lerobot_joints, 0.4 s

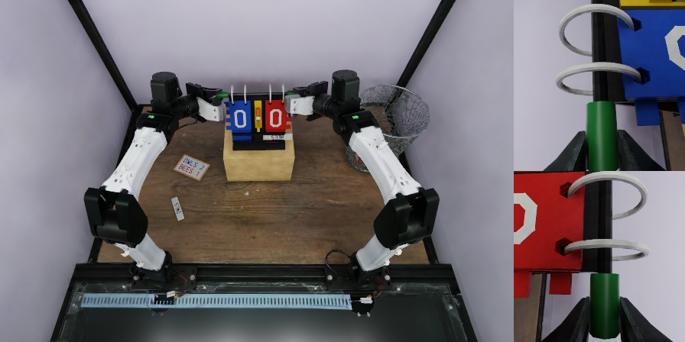R joints 15 93 90 -17 -21 -85, 464 -109 355, 74 58 -34, 40 2 92, 20. L joints -11 95 88 -14 33 85, 466 126 350, 67 -68 -30, -40 1 -92, 20. Camera -172 3 959, 52 1 -86, 0 -100 -1
{"right_j1.pos": 15.5, "right_j2.pos": 93.4, "right_j3.pos": 90.0, "right_j4.pos": -17.1, "right_j5.pos": -21.4, "right_j6.pos": -85.0, "right_grip.pos": 21, "left_j1.pos": -11.5, "left_j2.pos": 95.3, "left_j3.pos": 88.5, "left_j4.pos": -13.9, "left_j5.pos": 33.5, "left_j6.pos": 85.3, "left_grip.pos": 21}

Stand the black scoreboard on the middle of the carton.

{"right_j1.pos": 15.6, "right_j2.pos": 91.6, "right_j3.pos": 84.2, "right_j4.pos": -13.6, "right_j5.pos": -22.3, "right_j6.pos": -85.2, "right_grip.pos": 0, "left_j1.pos": -12.1, "left_j2.pos": 91.7, "left_j3.pos": 80.6, "left_j4.pos": -9.8, "left_j5.pos": 32.8, "left_j6.pos": 84.1, "left_grip.pos": 0}
